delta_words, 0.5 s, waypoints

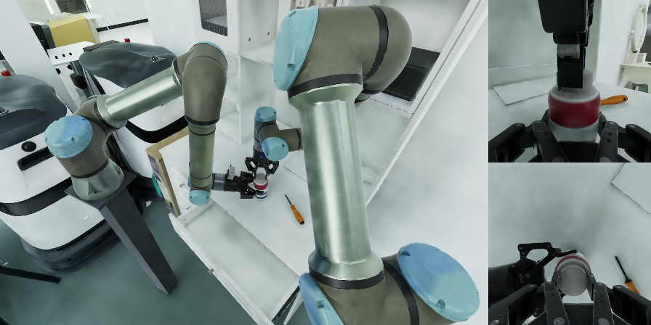R 72 744 681, 0 100 0, 98 0 -18, 44. L 78 815 680, 98 20 2, 2 0 -100, 64. Camera 870, 0 70 72, 100 0 0

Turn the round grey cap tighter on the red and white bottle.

R down 2 cw 1 close 40 L down 1 away 2 tipaway 0 close 40
